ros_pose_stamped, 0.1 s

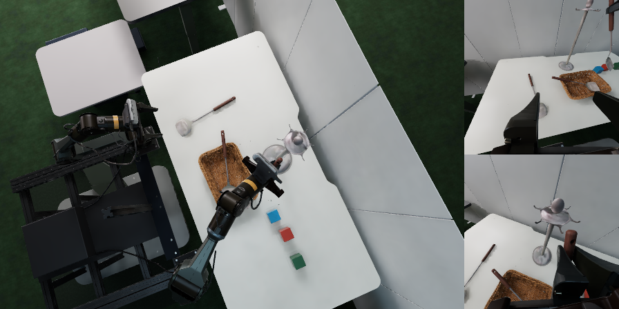R 444 -54 401, 80 27 -54, 37 -93 8, 16. L 113 276 306, 87 -17 -47, -18 -98 3, 98. Camera 274 -96 1248, 6 15 -99, 93 -38 0
right_pose: {position: {x: 0.4444, y: -0.0537, z: 0.4007}, orientation: {x: -0.858, y: -0.182, z: -0.477, w: 0.057}}
right_gripper: {position: 0.0157}
left_pose: {position: {x: 0.1134, y: 0.2758, z: 0.3055}, orientation: {x: 0.853, y: -0.070, z: 0.513, w: 0.059}}
left_gripper: {position: 0.0980}

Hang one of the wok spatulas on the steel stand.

right_pose: {position: {x: 0.4578, y: -0.0526, z: 0.3871}, orientation: {x: -0.858, y: -0.176, z: -0.478, w: 0.059}}
right_gripper: {position: 0.0000}
left_pose: {position: {x: 0.1134, y: 0.2757, z: 0.3056}, orientation: {x: 0.853, y: -0.070, z: 0.513, w: 0.060}}
